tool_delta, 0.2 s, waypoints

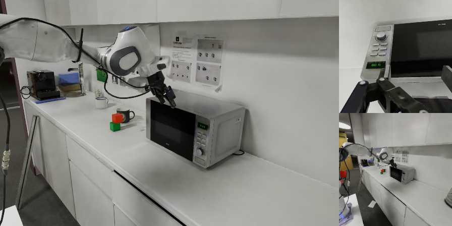R 1 268 937, 42 86 28, -58 2 81, 76. Camera 571, 1 31 95, 100 -2 0

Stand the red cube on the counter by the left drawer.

R509500499498501501511
